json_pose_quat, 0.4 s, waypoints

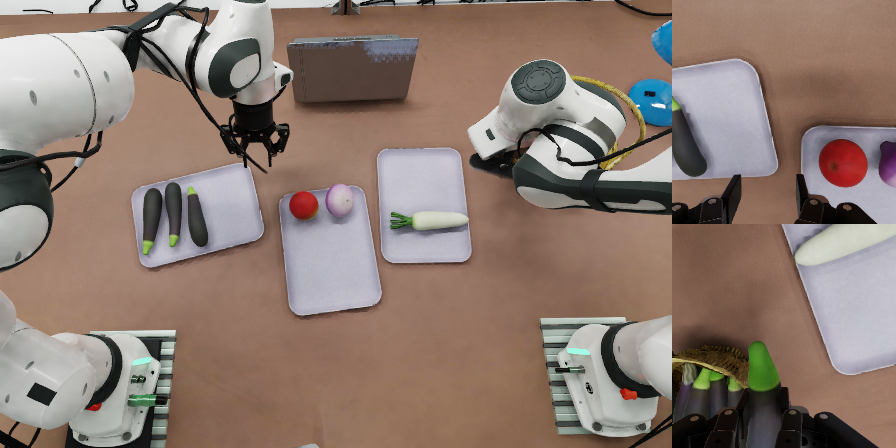R 415 -330 169, 17 -23 -96, 39 91 -15, 28. L 418 209 160, -33 9 -94, 6 -99 -12, 49. Camera -28 45 1025, 32 0 -95, -2 -100 0
{"right": {"position": [0.415, -0.330, 0.169], "rotation": [0.106, 0.191, 0.971, -0.097], "gripper": 0.028}, "left": {"position": [0.418, 0.209, 0.160], "rotation": [0.053, -0.984, -0.042, 0.167], "gripper": 0.049}}

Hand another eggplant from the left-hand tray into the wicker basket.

{"right": {"position": [0.419, -0.487, 0.163], "rotation": [0.081, 0.306, 0.939, -0.133], "gripper": 0.000}, "left": {"position": [0.413, 0.304, 0.130], "rotation": [0.041, -0.985, -0.072, 0.152], "gripper": 0.050}}
